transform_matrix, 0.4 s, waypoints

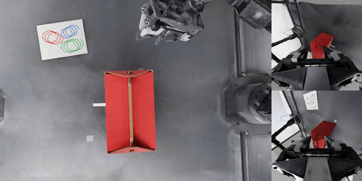R 158 -85 261, -29 56 -78, 1 -81 -59, 55. L -192 1 268, 29 -57 -77, -2 80 -60, 55. Camera 1 -9 867, 6 -7 -100, -2 -100 7
right matrix: 0.957 0.012 -0.290 0.158 0.180 -0.808 0.561 -0.085 -0.228 -0.589 -0.775 0.261; gripper: 0.055
left matrix: -0.958 -0.020 0.286 -0.192 -0.185 0.803 -0.566 0.001 -0.219 -0.595 -0.773 0.268; gripper: 0.055

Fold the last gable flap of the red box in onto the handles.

right matrix: 0.959 0.023 -0.282 0.161 0.187 -0.798 0.572 -0.084 -0.212 -0.602 -0.770 0.267; gripper: 0.056
left matrix: -0.956 -0.031 0.292 -0.191 -0.199 0.800 -0.566 0.002 -0.216 -0.599 -0.771 0.268; gripper: 0.056
